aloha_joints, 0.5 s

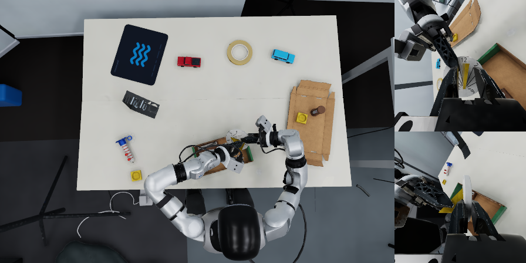R joints -60 -44 8 10 34 89 69, 305 -76 162, 6 87 -49, 60 -42 -68, 10. L joints -98 60 -86 -29 -35 20 -13, 273 -54 171, 29 -77 -57, -68 25 -69, 28. Camera 224 109 1222, 11 0 -99, -4 -100 0
[-1.716, 1.039, -1.496, -0.502, -0.610, 0.357, -0.231, 0.36, -1.043, -0.765, 0.135, 0.180, 0.594, 1.547, 1.212, 0.13]

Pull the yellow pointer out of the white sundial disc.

[-1.717, 1.028, -1.500, -0.495, -0.601, 0.364, -0.225, 0.35, -1.043, -0.765, 0.135, 0.180, 0.594, 1.547, 1.212, 0.00]
